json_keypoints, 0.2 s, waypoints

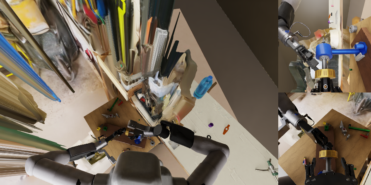R 314 69 128, 15 68 -72, 98 -21 0, 70. L 326 122 98, 59 -81 -1, -1 0 -100, 24. Camera 37 12 1202, 47 2 -88, 5 -100 1
{"right": {"points": [296.4, -12.5, 213.9, 270.5, 78.9, 128.0, 358.4, 59.6, 128.0]}, "left": {"points": [255.9, 218.8, 98.9, 325.8, 121.6, 75.9, 326.4, 121.5, 119.9]}}

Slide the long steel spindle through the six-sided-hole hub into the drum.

{"right": {"points": [294.0, -30.0, 235.5, 268.2, 61.2, 149.2, 356.5, 41.7, 149.5]}, "left": {"points": [255.9, 218.1, 97.5, 326.2, 120.8, 87.8, 326.2, 120.9, 107.8]}}
